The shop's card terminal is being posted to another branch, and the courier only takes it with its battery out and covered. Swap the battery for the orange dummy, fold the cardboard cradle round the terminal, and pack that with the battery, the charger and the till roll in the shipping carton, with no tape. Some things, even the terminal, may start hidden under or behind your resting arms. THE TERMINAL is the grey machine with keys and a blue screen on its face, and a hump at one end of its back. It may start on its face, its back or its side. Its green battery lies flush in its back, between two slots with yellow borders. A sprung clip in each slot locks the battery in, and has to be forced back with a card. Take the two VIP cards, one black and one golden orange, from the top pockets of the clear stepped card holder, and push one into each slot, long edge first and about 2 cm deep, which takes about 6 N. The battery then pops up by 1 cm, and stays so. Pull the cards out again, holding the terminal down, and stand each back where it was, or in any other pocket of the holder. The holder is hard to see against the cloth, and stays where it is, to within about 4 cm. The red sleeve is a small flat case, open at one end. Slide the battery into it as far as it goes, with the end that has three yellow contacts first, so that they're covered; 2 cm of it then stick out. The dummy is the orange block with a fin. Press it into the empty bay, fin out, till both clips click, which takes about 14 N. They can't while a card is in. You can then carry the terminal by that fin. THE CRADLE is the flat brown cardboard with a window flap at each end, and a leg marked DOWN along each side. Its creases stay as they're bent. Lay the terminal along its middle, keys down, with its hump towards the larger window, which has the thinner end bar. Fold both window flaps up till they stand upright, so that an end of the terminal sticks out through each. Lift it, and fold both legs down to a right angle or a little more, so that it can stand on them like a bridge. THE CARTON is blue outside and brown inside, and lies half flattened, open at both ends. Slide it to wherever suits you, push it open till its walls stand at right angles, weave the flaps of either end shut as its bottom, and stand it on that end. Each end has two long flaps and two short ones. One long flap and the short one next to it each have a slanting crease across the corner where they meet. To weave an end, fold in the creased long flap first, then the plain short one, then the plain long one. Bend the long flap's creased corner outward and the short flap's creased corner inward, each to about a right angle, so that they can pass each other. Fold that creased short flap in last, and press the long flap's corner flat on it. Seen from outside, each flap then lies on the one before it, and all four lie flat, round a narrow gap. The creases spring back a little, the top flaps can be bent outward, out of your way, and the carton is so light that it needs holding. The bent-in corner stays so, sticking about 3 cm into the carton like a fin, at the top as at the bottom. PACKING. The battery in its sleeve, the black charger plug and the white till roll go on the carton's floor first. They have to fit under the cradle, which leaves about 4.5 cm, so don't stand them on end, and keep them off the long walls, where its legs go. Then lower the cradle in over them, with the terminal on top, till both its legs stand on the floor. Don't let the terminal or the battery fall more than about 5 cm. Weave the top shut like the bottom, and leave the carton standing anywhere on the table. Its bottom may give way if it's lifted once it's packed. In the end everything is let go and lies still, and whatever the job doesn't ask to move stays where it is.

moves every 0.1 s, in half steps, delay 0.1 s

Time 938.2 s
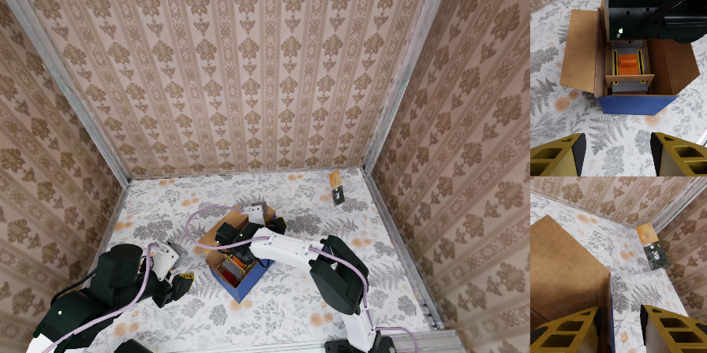C547 R508677363549534580579443476030 L446658314550566556575499434049

R505506498498500495500
R504504499
R503504499
hold
hold
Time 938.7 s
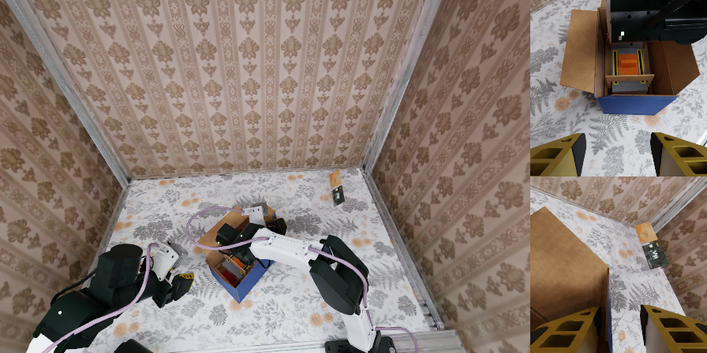C547 R509677362550534580578441476030 L446658314550566556575499434049

hold
R498498499
R496496499
R494492500
R489490500
R487486502
R482480502
